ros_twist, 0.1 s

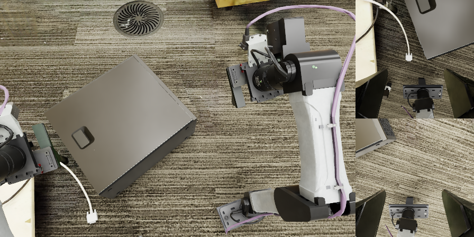R 282 -280 420, 47 2 -88, 0 -100 -2, 87. L 277 280 428, 50 0 -87, -1 -100 0, 87. Camera 60 1 966, 37 -13 -92, -32 -95 0

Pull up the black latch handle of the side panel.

right_twist: {linear: {x: 0.038, y: 0.095, z: -0.032}, angular: {x: 0.16, y: 0.00, z: 0.06}}
right_gripper: {position: 0.047}
left_twist: {linear: {x: 0.017, y: 0.004, z: -0.020}, angular: {x: -0.31, y: -0.13, z: 0.08}}
left_gripper: {position: 0.056}
